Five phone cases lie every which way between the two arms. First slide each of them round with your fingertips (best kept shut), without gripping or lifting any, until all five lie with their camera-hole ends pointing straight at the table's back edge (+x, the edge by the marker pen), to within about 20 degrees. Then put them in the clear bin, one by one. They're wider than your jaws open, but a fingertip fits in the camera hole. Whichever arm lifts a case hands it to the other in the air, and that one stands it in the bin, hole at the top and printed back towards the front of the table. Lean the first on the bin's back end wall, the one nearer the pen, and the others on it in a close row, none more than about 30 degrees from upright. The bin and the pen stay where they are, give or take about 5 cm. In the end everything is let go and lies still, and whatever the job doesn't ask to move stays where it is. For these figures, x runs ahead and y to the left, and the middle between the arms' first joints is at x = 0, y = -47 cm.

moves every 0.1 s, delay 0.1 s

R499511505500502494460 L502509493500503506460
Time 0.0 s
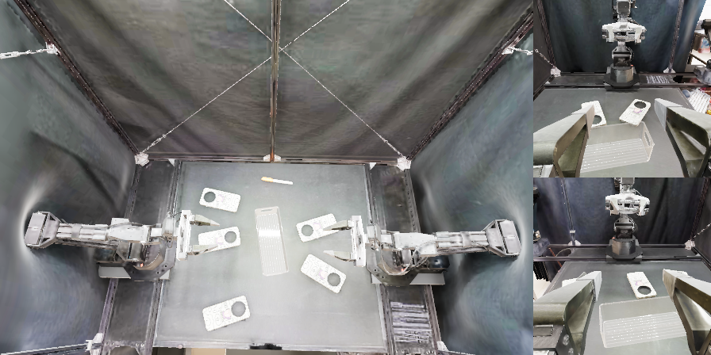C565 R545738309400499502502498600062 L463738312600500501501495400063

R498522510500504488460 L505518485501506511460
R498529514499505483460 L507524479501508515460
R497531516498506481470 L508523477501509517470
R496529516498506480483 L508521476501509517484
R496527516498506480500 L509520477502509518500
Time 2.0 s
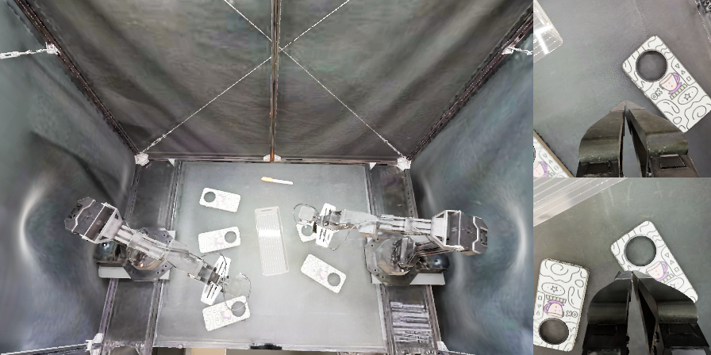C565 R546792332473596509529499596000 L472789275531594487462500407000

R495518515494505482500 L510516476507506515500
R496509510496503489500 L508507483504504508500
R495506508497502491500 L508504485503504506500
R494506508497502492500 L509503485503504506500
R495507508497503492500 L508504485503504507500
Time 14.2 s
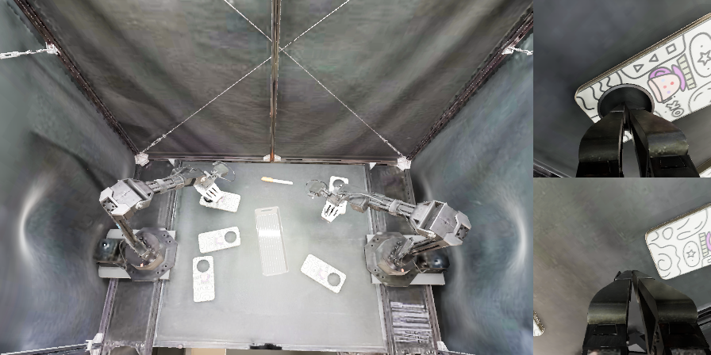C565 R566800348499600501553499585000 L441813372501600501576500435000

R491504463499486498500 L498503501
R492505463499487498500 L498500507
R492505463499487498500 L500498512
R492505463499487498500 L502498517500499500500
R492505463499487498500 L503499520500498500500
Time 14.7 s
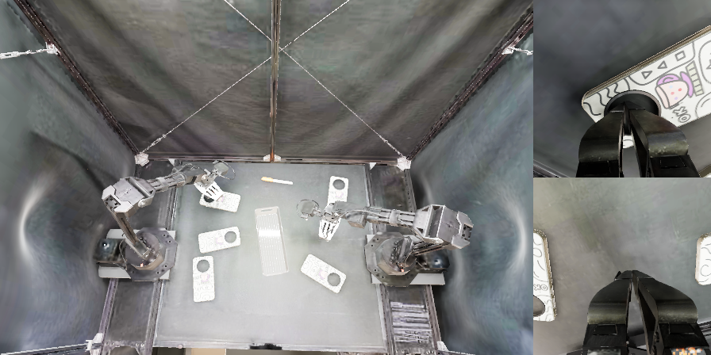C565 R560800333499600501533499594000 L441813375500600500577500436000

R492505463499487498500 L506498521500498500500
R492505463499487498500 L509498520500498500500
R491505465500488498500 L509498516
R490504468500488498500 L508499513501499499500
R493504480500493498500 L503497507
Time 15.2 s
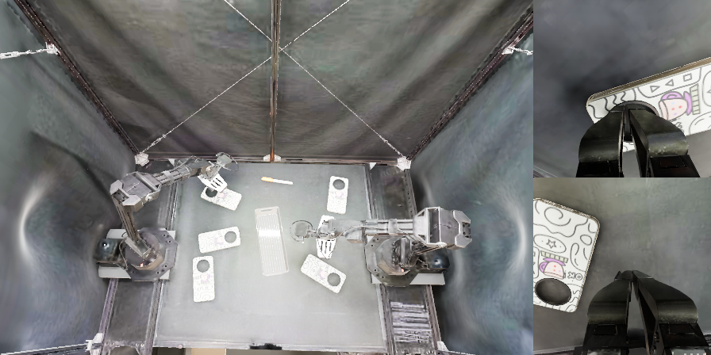C565 R555800318499600501513499599000 L445813383500600500579500438000

R498505491499497498500 L500495501
R501505499 L500483499
R501504501 L499472499
R501504501 L510468501501502499500
R501504500 L520470502501504499500
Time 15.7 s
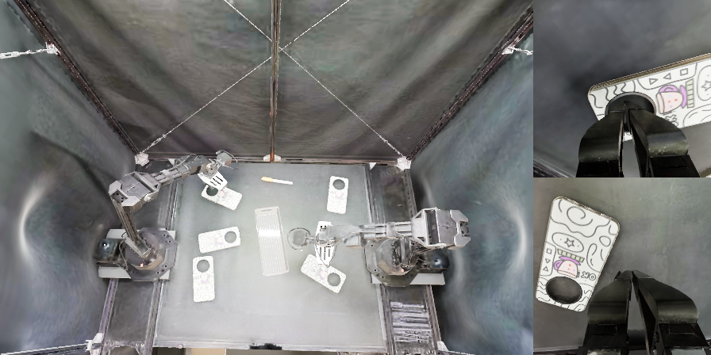C565 R554800315499600501510500599000 L445808383499600499579500439000

R500503501 L529479501502506499500
R500502501 L535485498502508499500
L537491498501508499500
L536494497500508500500
L524496498500505500500
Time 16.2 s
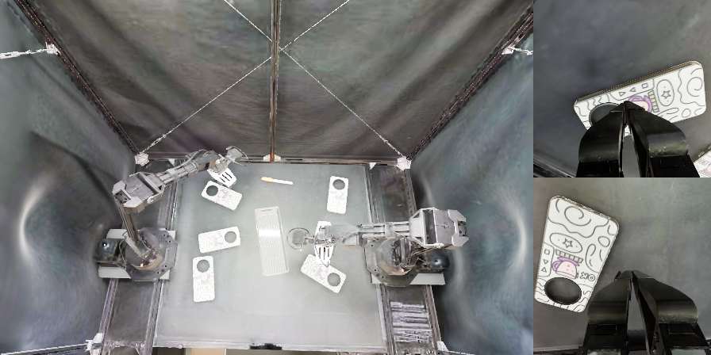C565 R554801315501600500511500599000 L457803384500600500574500432000

L522496498500505500500
L521496498501505499500
L521494498501505499500
L518495497501505499500
L515496497500504500500
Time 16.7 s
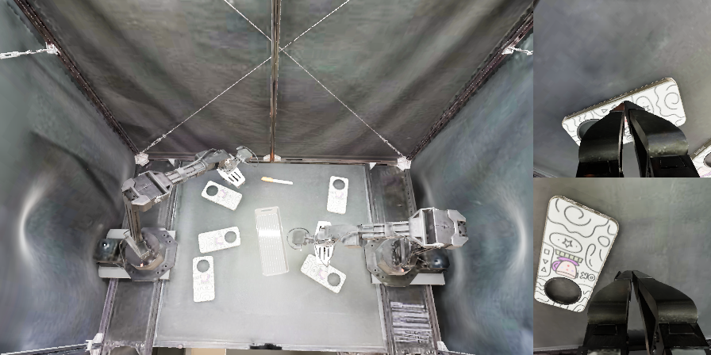C565 R554801315501600500510500599000 L464802384500600500571500429000

L513495498500504500500
L513496497501504499500
L513496497501504499500
L513496497501504499500
L513496497501504499500
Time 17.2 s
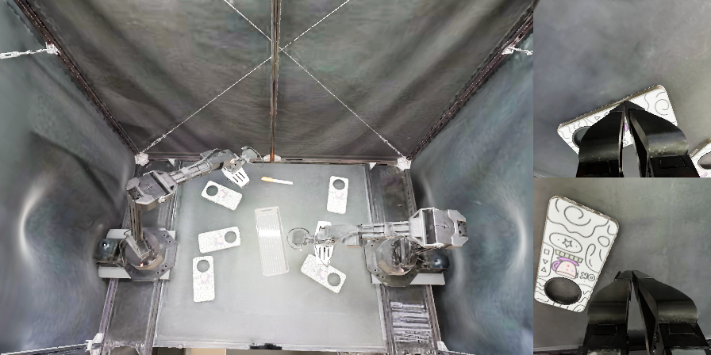C565 R554801316501600500511500599000 L469802384500600500569500427000

L511496497501503499500
L508496497500503500500
L505496497
L504496497
L504496497
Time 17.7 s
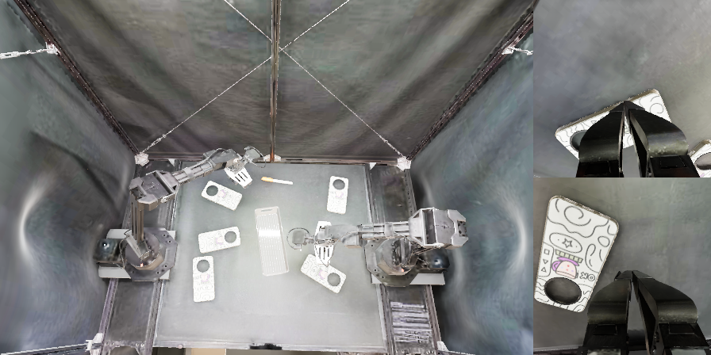C565 R554801316501600500511500599000 L470802384500600499568500426000

L504497497
L503497498
L503497499
L502497499
L500498500
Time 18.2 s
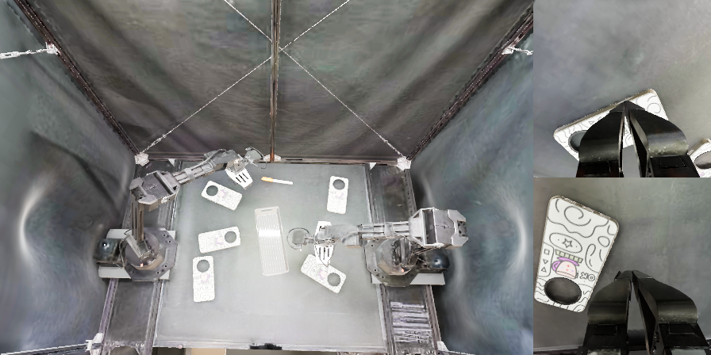C565 R554801316501600500511500599000 L471801384500600500566500425000

L500497501
L500498500
L500498500
L500498501
L500498501
hold
L500498500
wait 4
R502512500 L499515498
R505523500 L498530495
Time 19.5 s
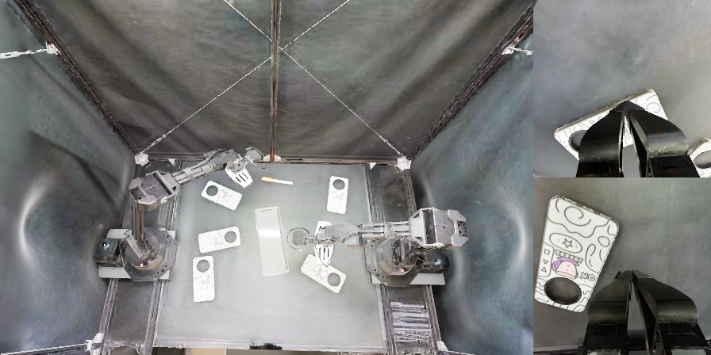C565 R554801316500600500511500599000 L472801384501600500566500425000

R508525499 L496533494
R509525499 L496536493
R508526499 L496536494
R507523499 L496532494
R507518499 L495527494
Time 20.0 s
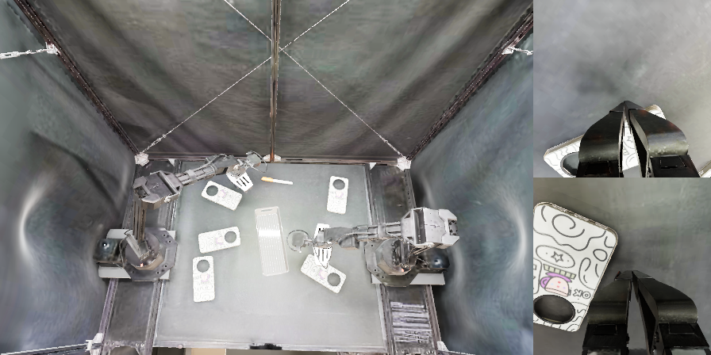C565 R554810316499600500511500599000 L472810384503600502566500425000

R507512498 L495521495
R508509499 L495518495
R505506498 L494513494
R503504496 L494509492498501502500
R497502492501498498500 L492508487498501502500
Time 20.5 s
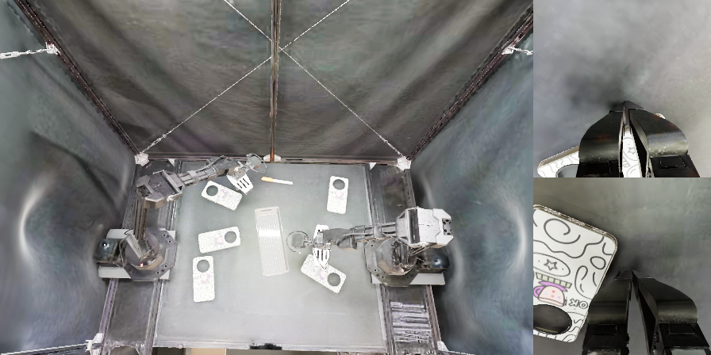C565 R554814316499600500511500599000 L472814383502600502566500425000

R492500487501496498500 L492505484
R487499480500493499500 L492503476
R485500476500491499500 L491503471499501501500
R483500473500490500500 L488504467
R483500470500489500500 L486506465499502502500
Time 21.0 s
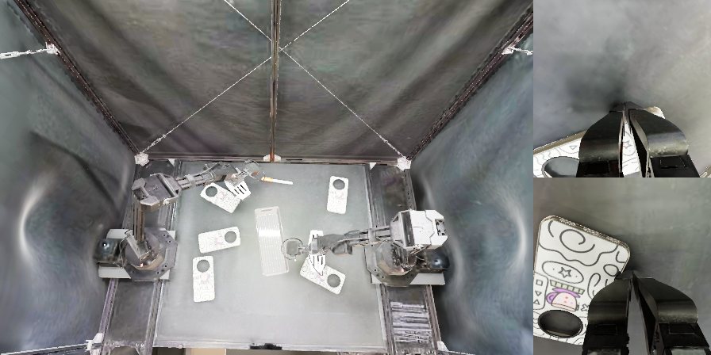C565 R548814309500600501501499600000 L469814374502600501564500423000

R485500469500489499500 L483506466
R487500468500489499500 L480507466
R489500466500489499500 L477507468499501501500
R491499466500489500500 L476507469
R493499465500489500500 L473507471499501502500
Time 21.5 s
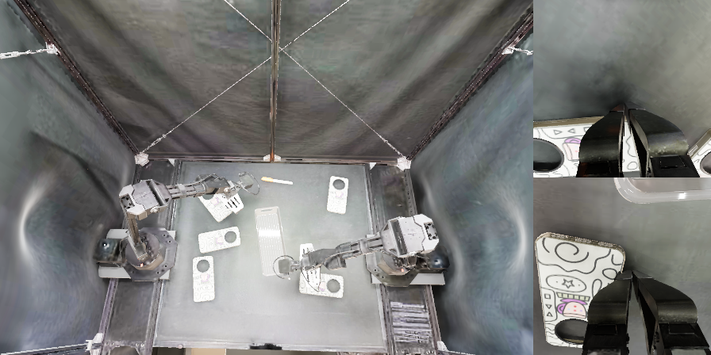C565 R541814297500600501487499599000 L463814362502600502562500421000

R496500465500489500500 L471507472499502502500
R499500464500489499500 L469508474498501502500
R501500464500489500500 L468508476498501502500
R504500464500489500500 L465508478498502503500
R505499464500489500500 L462508480499502503500
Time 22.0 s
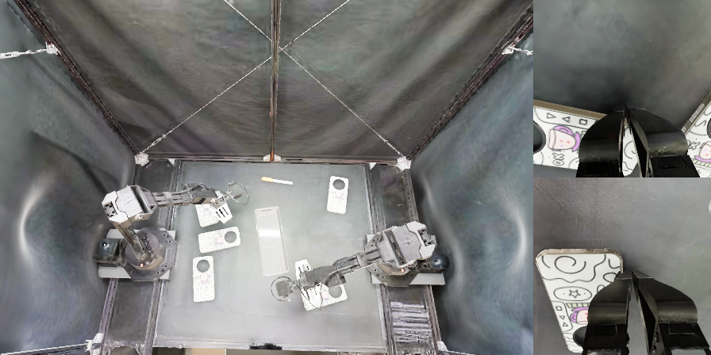C565 R539814283500600501471499596000 L453814353503600502560500420000

R508499465500489499500 L462508484499501503500
R511500465500489499500 L463508486498501503500
R514500467500489500500 L467508489498500503500
R516500467500489500500 L472508491498500503500
R518500469500489500500 L483506494498500503500
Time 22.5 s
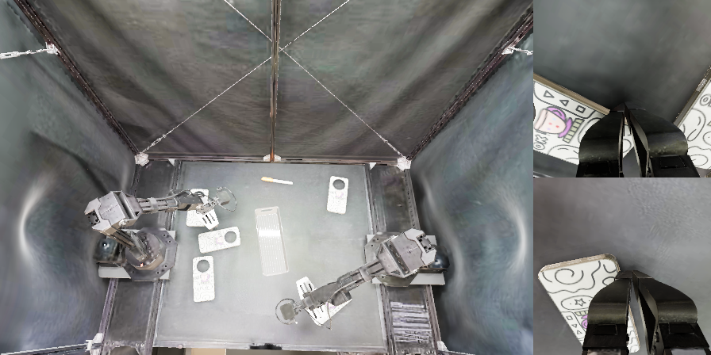C565 R543814267500600501455499589000 L440814347503600502556500417000

R521500470500489500500 L491504497498499503500
R524500473500489500500 L494493498498499503500
R528499475500489500500 L494482498498499503500
R530499478500489500500 L503479494498502502500
R532498479500489500500 L512482490499505502500
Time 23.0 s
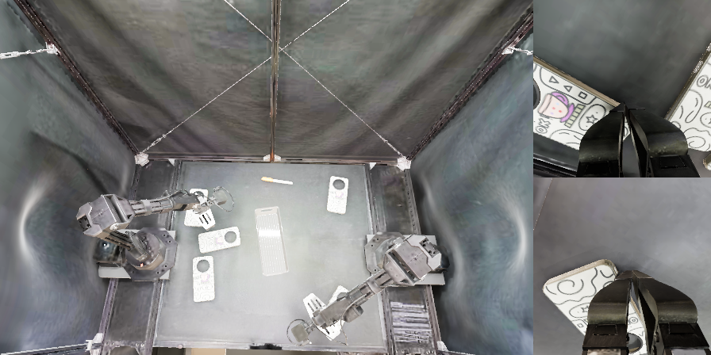C565 R551814255500600501441499581000 L439808347502600501556500417000

R533498481500489500500 L520490483499508502500
R534498483500490499500 L523495481499509502500
R533499486500490500500 L524498480499510502500
R533499489500490500500 L525500481498510503500
R528499492500492500500 L525502481498509503500
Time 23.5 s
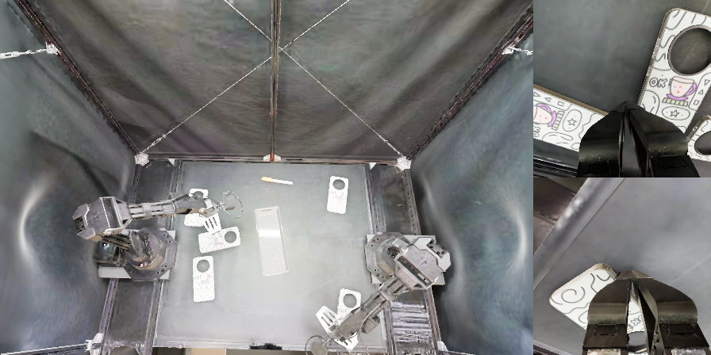C565 R562814248500600501430499571000 L449803340503600502544500410000

R524499495500494500500 L525502481499509503500
R514497498500496500500 L524502481499509503500
R506496501 L525502481499510504500
R502486502 L522503483499509504500
R502479502 L518504486499507503500
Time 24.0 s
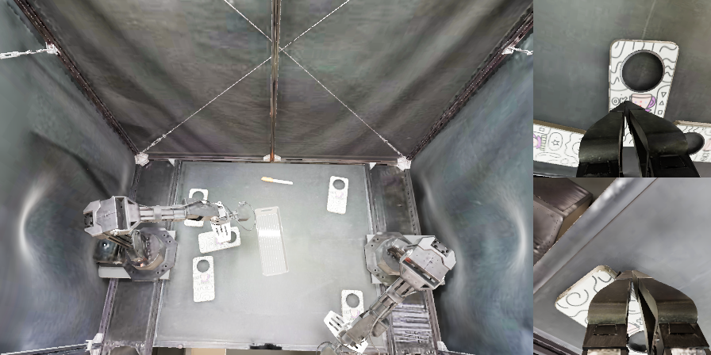C565 R567814246500600502425499566000 L461800332503600501529500404000

R501475500 L514505489499506503500
R501482499 L508506493499504503500
R500484499 L502507496499502503500
R501485499 L499508498499500503500
R500484499 L498508500500500503500
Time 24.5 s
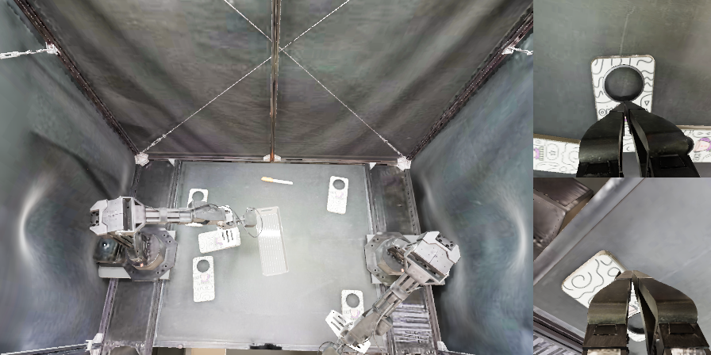C565 R568807246500600502425499566000 L466799329503600501523500403000

R500486499 L498508500500500503500
R500487499 L498508499499500503500
R500487499 L499506499
R500487499 L499504500
R500489499 L499502500
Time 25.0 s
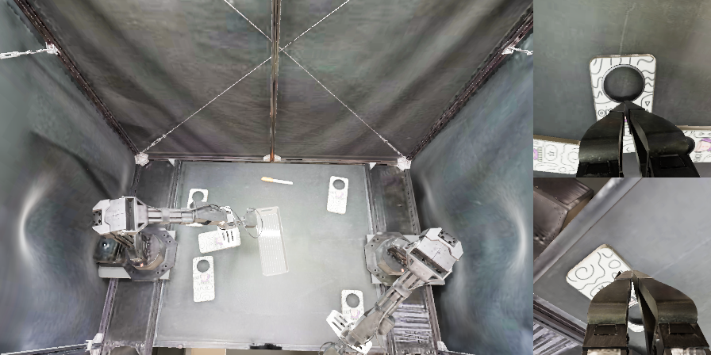C565 R568803246500600502425499566000 L466801329501600500523500403000

R500492499
R500494498
R500495498
R500495499
R500496499
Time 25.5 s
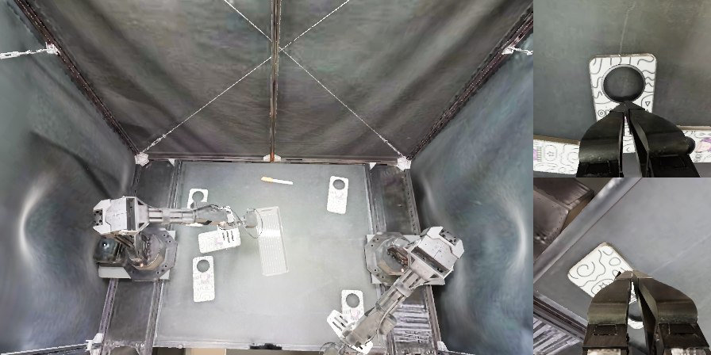C565 R568801246500600502425499566000 L466801328501600500523500403000

hold
hold
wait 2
R504500509500508500540 L498513501
R508499518500515500540 L496527500
R511500526500519499530 L495533499
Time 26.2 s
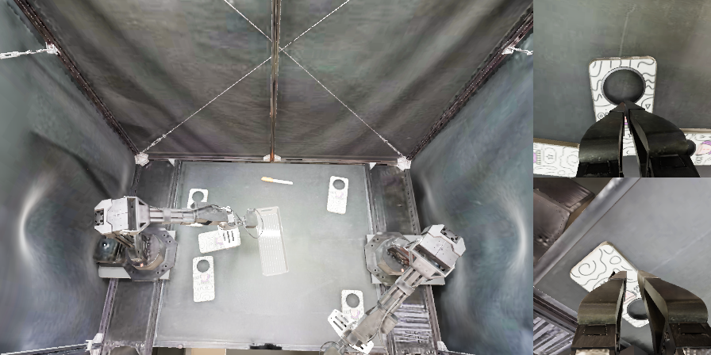C565 R569800248499600500430499571030 L466804329502600500523500403000

R513503530501521499511 L495531500
R513503530501522499500 L495523500
R514504530501521499500 L494517499
R513504530501521499500 L494511500
R514504531501521499500 L494509500
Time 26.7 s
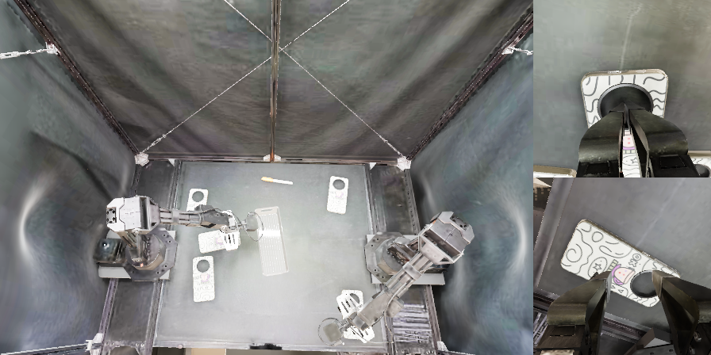C565 R573799258499600500453499588040 L466812328502600500522500403000

R514504531501522498500 L497505502
R514504531501521498500 L499502504
R514505531501521498500 L504500511500498501500
R515505531502522498500 L510498516500496500500
R515505530502522498500 L513498524501493500500
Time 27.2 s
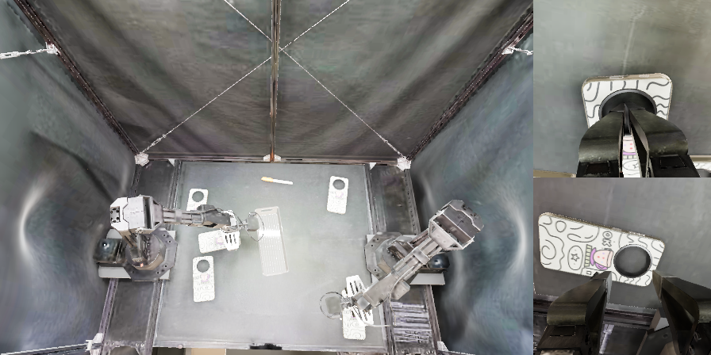C565 R579798271498600499487501599040 L468814330501600500523500403000

R516506530502521497500 L514498528501492500500
R512506521502513497500 L513498532500491500500
R508507513502506498500 L512498534500490500500
R506507507503502498500 L510498536500490500500
R505507505503501497500 L509498536500491500500
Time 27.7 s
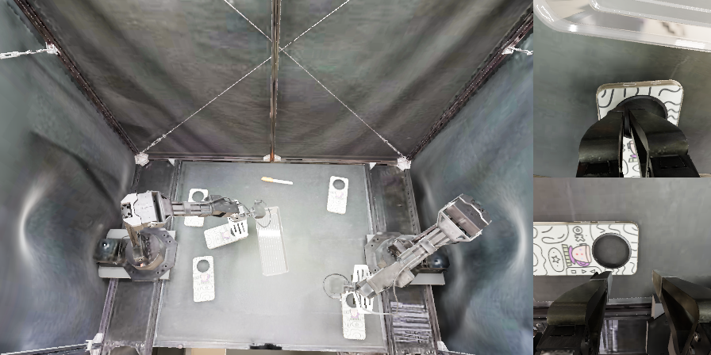C565 R582797277498600499505501600040 L474813342500600500534500406000

R504507504502501497500 L506497537500491499500
R505507504502501497500 L504497537500490499500
R504506503 L501497538501491500500
R502505503 L500497538501491500500
R501502501 L496497538501491500500
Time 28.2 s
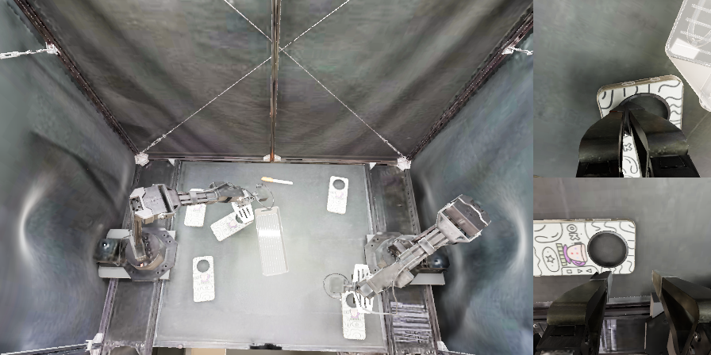C565 R583799278501600501505499600040 L477813357500600500545500411000

L493498539500490499500
L490497538500490499500
L489497537500491500500
L486497536501491500500
L485498534501491499500
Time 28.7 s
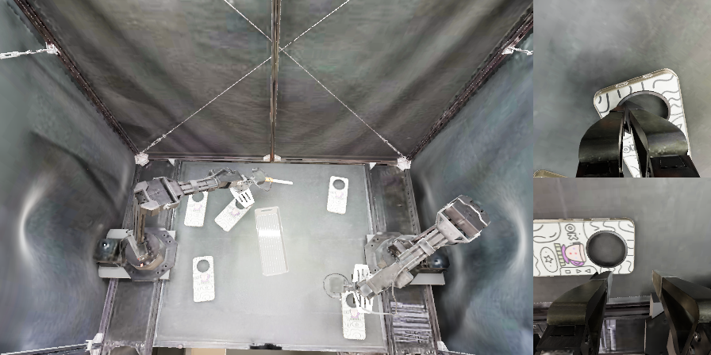C565 R583799278501600501505499600040 L474813370500600500556500417000

L482497534501491499500
L479497534501491499500
L477498531500491500500
L475497530500491500500
L473497527501491500500
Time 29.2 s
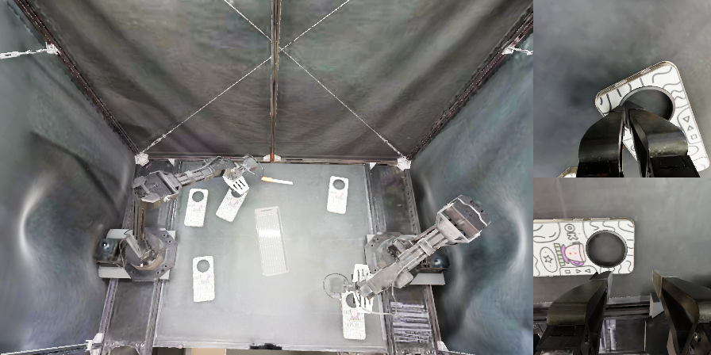C565 R583799278501600501505499600040 L466813384500600500567499426000

L470498525501491500500
L468497522501491499500
L466496519501491499500
L466495517501492499500
L468491518501492499500
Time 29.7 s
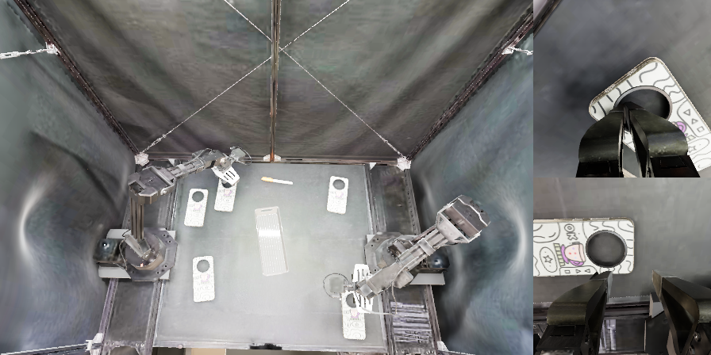C565 R583799278501600501505499600040 L455814392500600499575499434000

L473492514501493499500
L478492511501494500500
L488491505501497500500
L495490501
L498480501
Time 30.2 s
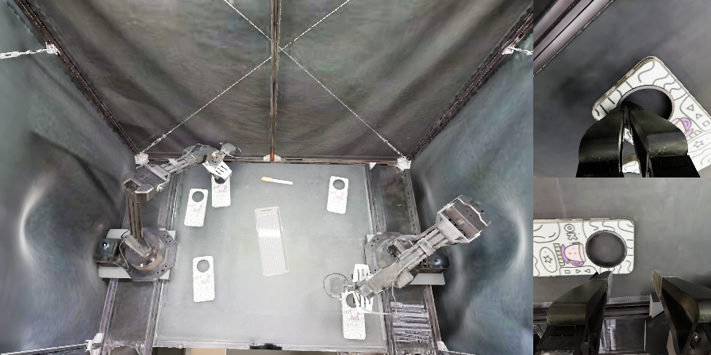C565 R583799278501600501505499600040 L448814396500600499579499439000

L499473501
L499469502503499499500
L500476504503499498500
L500478504503499498500
L501479503
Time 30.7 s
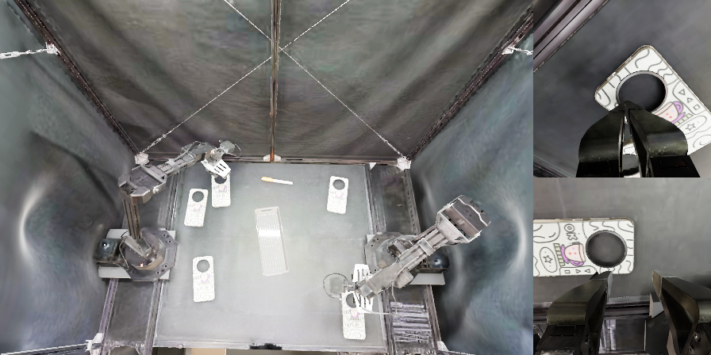C565 R583799278501600501505499600040 L447808396499600498579499439000

L500478504
L500480503
L501480503
L500481503
L500480504
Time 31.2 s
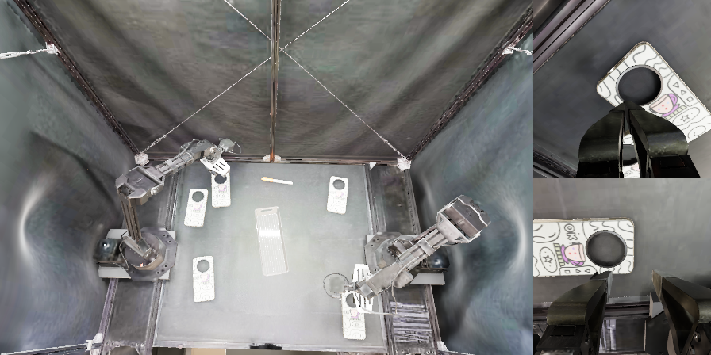C565 R583799278501600501505499600040 L447804396499600498579499439000

L500483504502499499500
L500486503
L500488503502499498500
L500489503503499498500
L500489503503499498500
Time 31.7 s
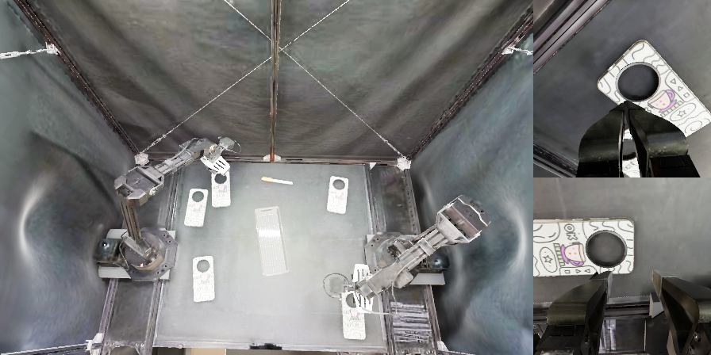C565 R583799278501600501505499600040 L447802396499600498579499439000

L500490504503499499500
L499493502
L500496501
L500498500
hold
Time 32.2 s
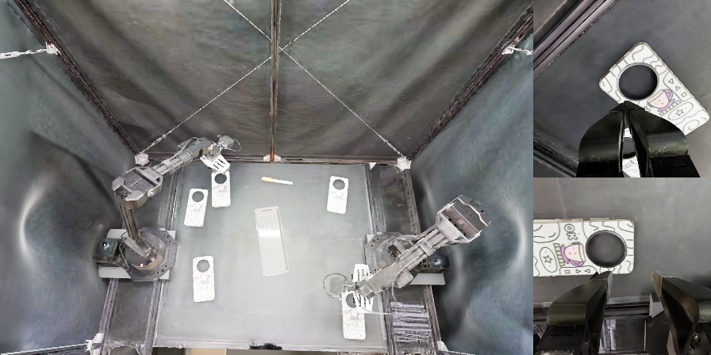C565 R583799278501600501505499600040 L447799396500600500580500440000

hold
hold
hold
R500513500 L509496494498499497540
R500526501 L519491488497498495540
R501533502 L528487482497498493530
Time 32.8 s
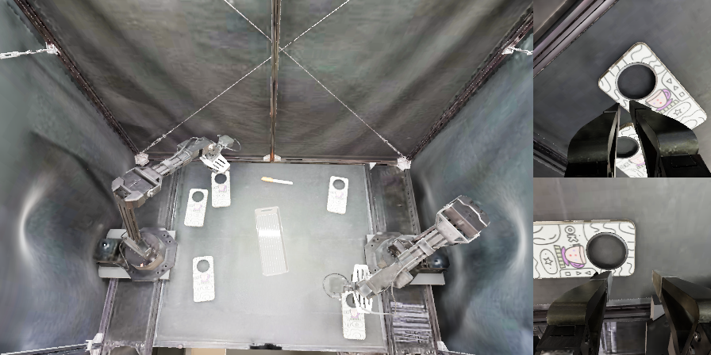C565 R583801278500600501505499600040 L448799396502600500581498441020

R501533502500499500500 L534485479497499491510
R502526502 L535485478496498491500
R502521502 L535485479496498491500
R502514502 L534484478496498491500
R502510502 L535484479496498491500
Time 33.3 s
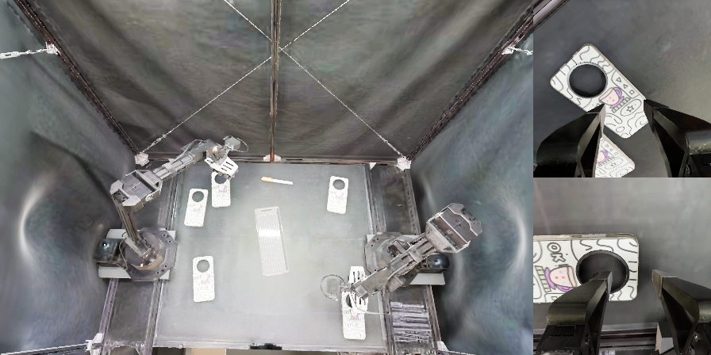C565 R583812278500600501506499600040 L461793387513599495583486445040

R502506502501499500487 L534484478496498491500
R503504501501499500487 L534484478496498491500
R503503501501499499492 L534484478496498491500
R503503502 L535484479496498491500
R502502501501499500472 L535484479496498491500
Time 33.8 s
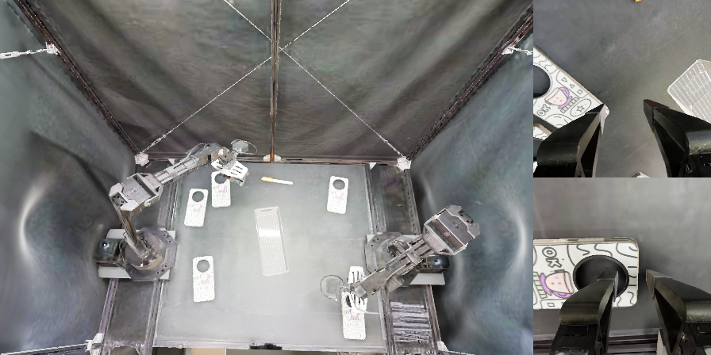C565 R583814278500600501506499600028 L474787378526596489583473451040

R502502501500499500472 L535483479496498491500
R502501500500499500485 L535484478496498491500
R502501500500500500488 L535483478497498491500
R502487501500500500488 L534483479497498491500
R501473501500500500488 L534483478497498491500
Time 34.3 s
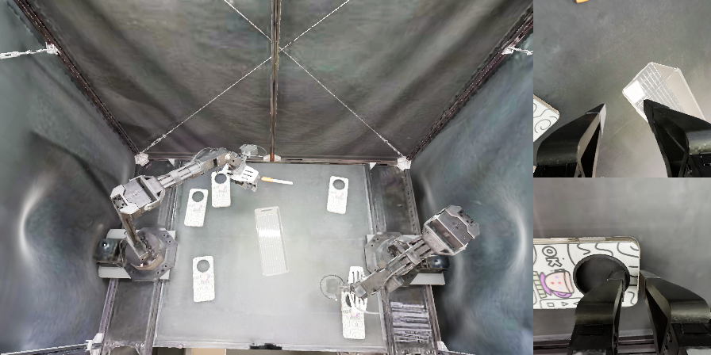C565 R583814278500600501505499600013 L488781370537592485581460457040

R496464508502497502490 L531485481497499491500
R489460512503495506490 L527487483497499492500
R486460516504493508490 L525488485497499493500
R483460520504493509490 L524488485497499493500
R483461522505493509490 L524489485497499494500
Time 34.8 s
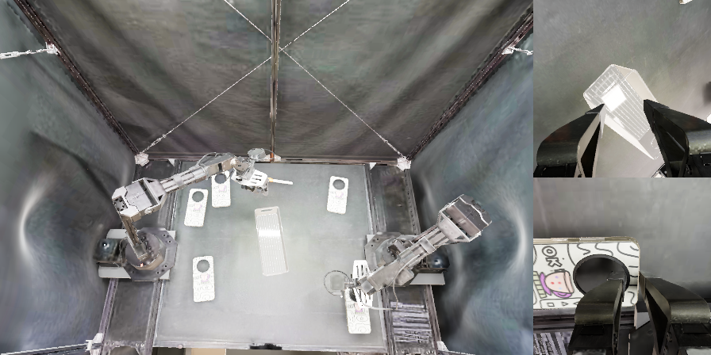C565 R582799285494600507497493600013 L500775362548586483577449462040

R482462524505493510490 L524489485498499494500
R487473515503495507490 L517494489498500496500
R486473515503496507490 L517495489498500496500
R485468518504494508490 L519494488498499495500
R483463523505493510490 L523493487497498495500
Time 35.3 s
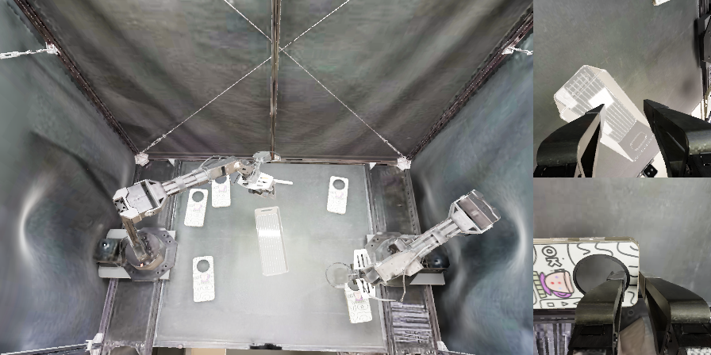C565 R578787293483598512487486598013 L507771357555582482574443466040

R487472515503496507490 L518496487498500496500
R487472516503496507490 L518498488498500497500
R486468519504494508490 L520497488497499496500
R484463523505494510490 L523496485497499495500
R484464523505495510490 L528495481496499494500
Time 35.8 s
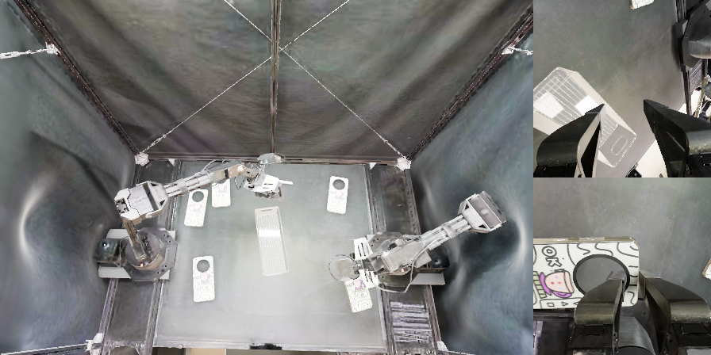C565 R573775302472595516478478595013 L514767352561577481571437469040

R484465524505494509490 L532492479496499493500
R483469527505494509490 L534492478495498492500
R482474529505495509490 L535491477495498492500
R480480532504495510490 L535491478496498492500
R480485532504495510490 L534491477496499492500
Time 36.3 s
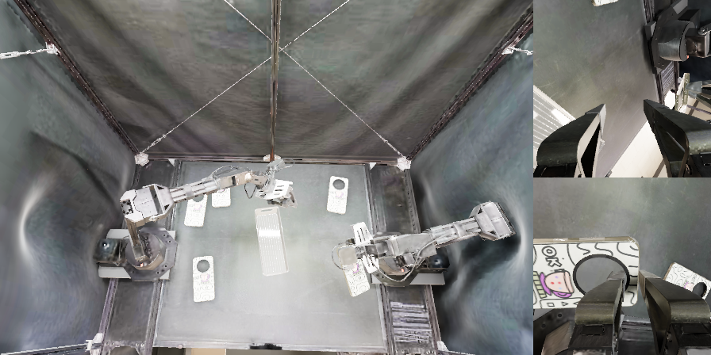C565 R568766312461590519470468590013 L525762345569569480565428476040

R480489534504496510490 L534491478496498492500
R481493534504495509490 L534491478496498492500
R482497534503495508490 L534491478496498493500
R483498534503496508490 L532492479496499493500
R488499522501498505490 L522496485497500495500
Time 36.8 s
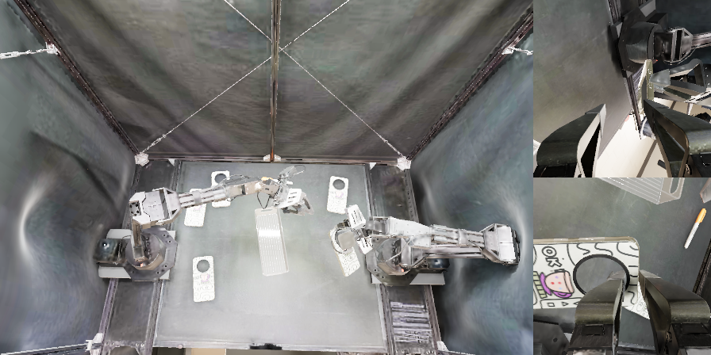C565 R560763328446582520465457583013 L540755335579558479556419483040

R489499519501499505490 L512501492
R488499517501497505490 L506504497
R489499521501498505490 L504504498
R492499517500500504490 L503506498
R493499512500500503490 L502504499
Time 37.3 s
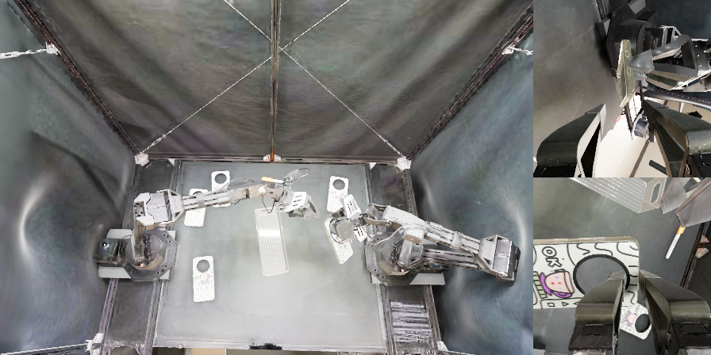C565 R557763336440578520464452580013 L542755333580556478554417485040

R493499510500499502490 L502502500
R493499510500499502490
R494498511499500503490
R494497511500500503490
R494497511500500503490
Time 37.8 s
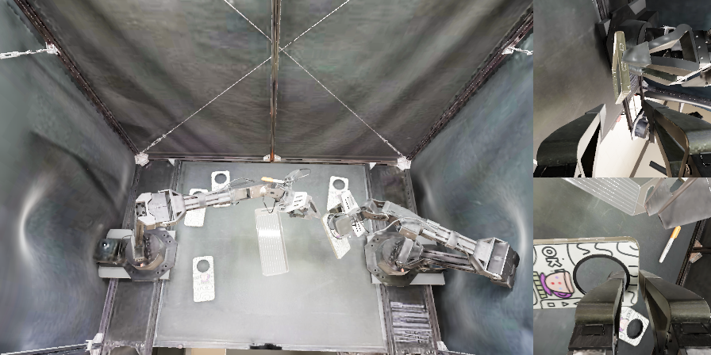C565 R555763339438576519462450577013 L543756333580556478554417485040

R494497510
R495497508
R496496505
R496495503
R497494503
